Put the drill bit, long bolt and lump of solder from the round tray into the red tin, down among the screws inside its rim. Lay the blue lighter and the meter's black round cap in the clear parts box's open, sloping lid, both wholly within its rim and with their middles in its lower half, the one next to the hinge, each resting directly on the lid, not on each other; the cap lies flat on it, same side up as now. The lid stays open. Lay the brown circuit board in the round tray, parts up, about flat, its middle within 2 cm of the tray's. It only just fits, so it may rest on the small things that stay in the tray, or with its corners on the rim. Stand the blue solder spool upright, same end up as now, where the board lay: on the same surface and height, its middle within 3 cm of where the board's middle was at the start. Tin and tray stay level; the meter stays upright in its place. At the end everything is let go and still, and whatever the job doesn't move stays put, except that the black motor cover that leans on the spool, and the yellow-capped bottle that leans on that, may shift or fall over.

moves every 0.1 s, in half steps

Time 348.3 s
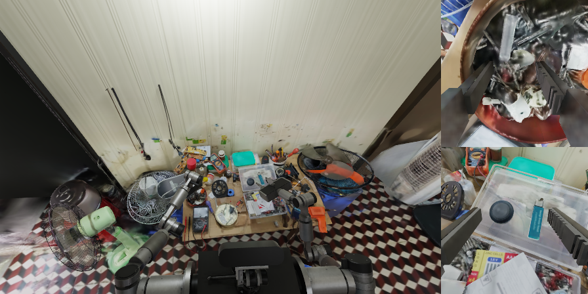C550 R557759407466560572588492548062e605763308 L446812406497600504573500568044e432733334

L500500500500500500506
hold
hold
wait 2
L500482500
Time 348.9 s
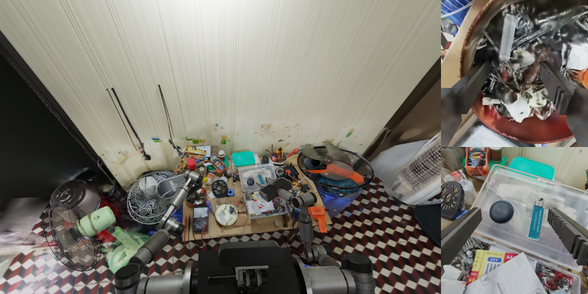C550 R557759407466560572588492548062e605763308 L446811405497600504574500568047e431733334

L500464500
L500454500500500500472
L500450500500500500472
L500450500500500500483
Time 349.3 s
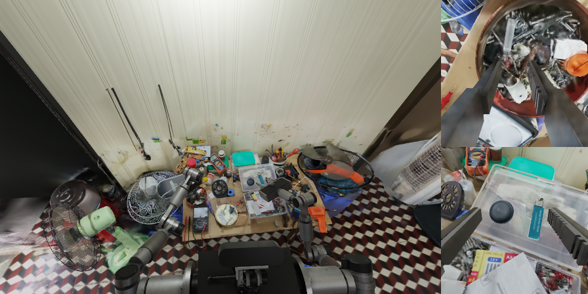C550 R557759407466560572588492548062e605763308 L446802405496600504574500567023e431732335

L501450502500500500494
L501472502
L500494500
hold
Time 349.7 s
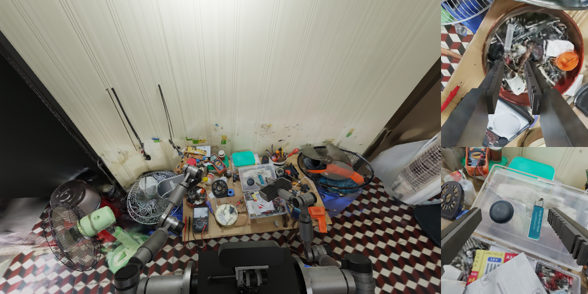C550 R557759407466560572588492548062e605763308 L446796406496600505574500567020e431730336

hold
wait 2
L514504497500508500500e505506496
L552518489501532502500e520512490
L600532477503558503500e541522483
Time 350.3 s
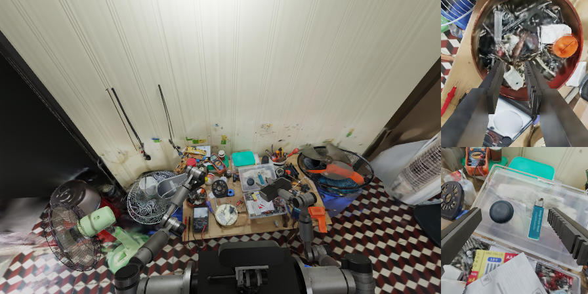C550 R557759407466560572588492548062e605763308 L454799404496600506584501553019e435732334

L640538465503576503500e554526473
L663538450504586500500e563524470
L671528443506588498500e564524465
L660520438506582498500e560518467
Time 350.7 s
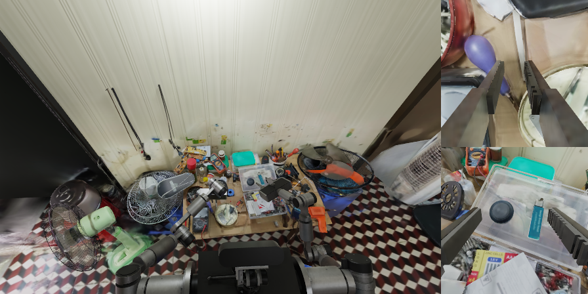C550 R557759407466560572588492548062e605763308 L488806393501599511600500491019e447737328

L629510445507564497500e547512472
L580504464504538499500e527508481
L529502487502514499500e511500494
L506500498
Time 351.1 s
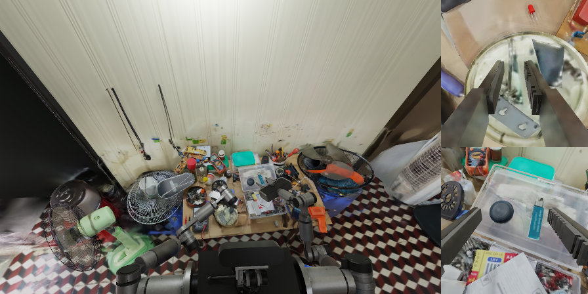C550 R557759407466560572588492548062e605763308 L503806387505599513595500467019e453738325

hold
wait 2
L498502501
L498504501
L498504501
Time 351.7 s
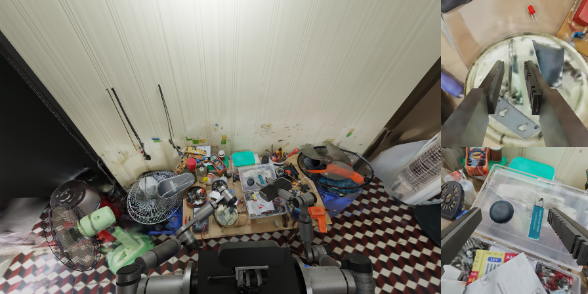C550 R557759407466560572588492548062e605763308 L503807387505599514595499467019e452738325

L498504501
L497504499
L496504500
L496506501
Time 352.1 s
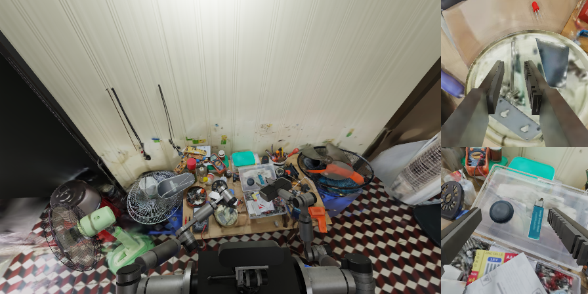C550 R557759407466560572588492548062e605763308 L502808387505599513595499468019e452739325

L498506501
L498504501
L498504501500502500500
L497504499
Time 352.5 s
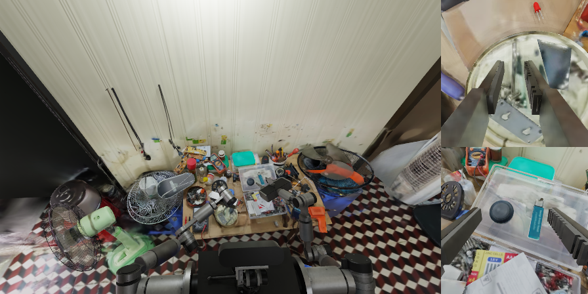C550 R557759407466560572588492548062e605763308 L502809387505599514594499467019e452739325

L497504499
L498504501e494496507
L498504501e492496507
L498504501
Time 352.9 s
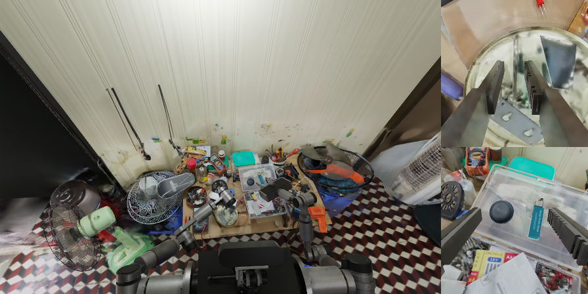C550 R557759407466560572588492548062e605763308 L501810387505599513594499467019e450739325

L498504501
L500504500
L500506500
L500506500
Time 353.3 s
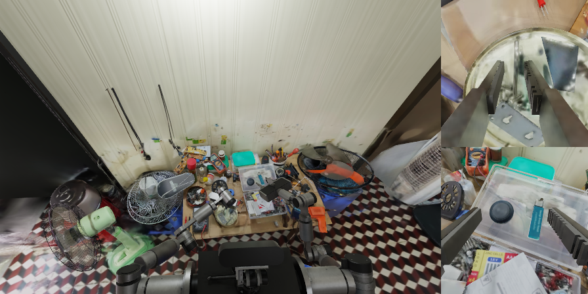C550 R557759407466560572588492548062e605763308 L501811387505599514594499467019e450739325

L500504500
L500504500
L500506500
L498506501
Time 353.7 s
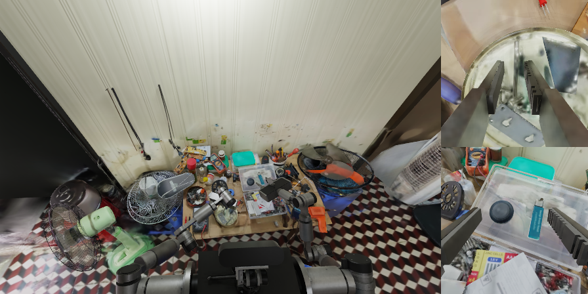C550 R557759407466560572588492548062e605763308 L501811387505599514594499467019e450739325

L500504500
L500504500
L500500500
L500500500
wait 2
L500502500500500500481
L500502500500500500481
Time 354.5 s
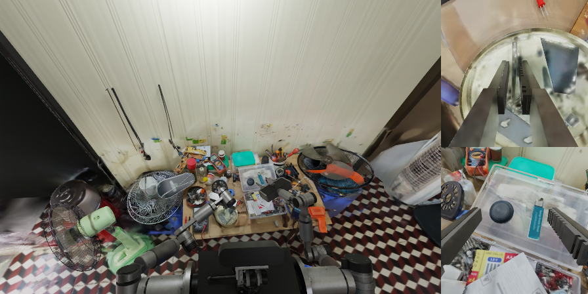C550 R557759407466560572588492548062e605763308 L502811387506599514594499467006e450739325

L499502498500500500490
hold
hold
hold
L498482501
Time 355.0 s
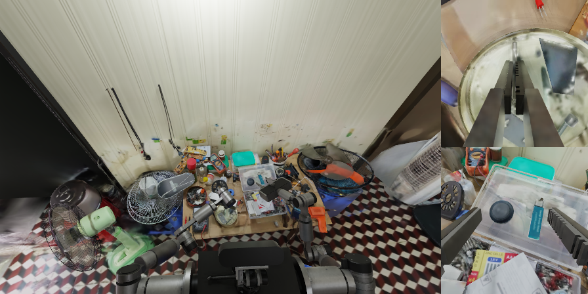C550 R557759407466560572588492548062e605763308 L502811387506599514594499467003e450739325

L498464501
L500444500
L500428500
L498456501
